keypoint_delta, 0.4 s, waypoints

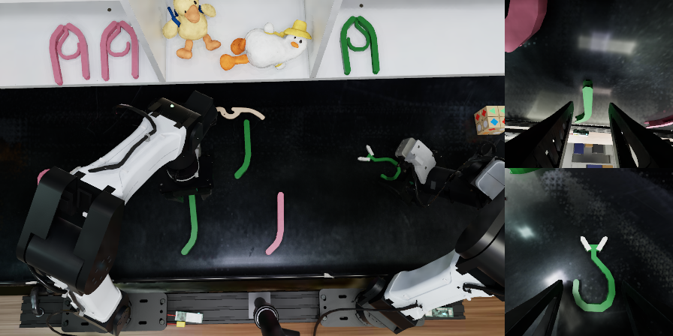R 310 877 215, -59 71 39, 57 2 82, 67. L -112 856 155, 5 95 -32, 99 -2 12, 41. Camera 891, 1 97 24, 100 -1 0

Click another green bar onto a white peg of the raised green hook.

R500500500497500496502500504 L500520504491499492500497493
